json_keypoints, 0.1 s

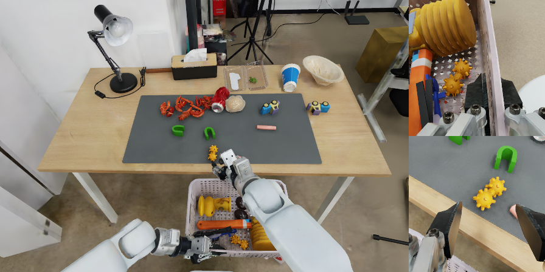R 501 -21 94, 76 36 -54, 48 -87 9, 54. L 214 -29 -18, 4 -82 -57, -99 3 -10, 4. Camera -3 -14 863, 62 5 -78, 2 -100 -5
{"right": {"points": [409.2, -64.6, 158.6, 482.8, 11.0, 90.6, 518.4, -53.6, 97.6]}, "left": {"points": [210.1, 69.0, 51.0, 202.6, -29.1, -18.8, 226.0, -29.7, -16.5]}}

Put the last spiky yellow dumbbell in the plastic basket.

{"right": {"points": [424.0, -51.3, 162.9, 500.4, 21.5, 93.3, 533.8, -50.4, 100.2]}, "left": {"points": [209.9, 69.0, 50.8, 204.2, -29.2, -18.7, 224.1, -29.7, -16.7]}}
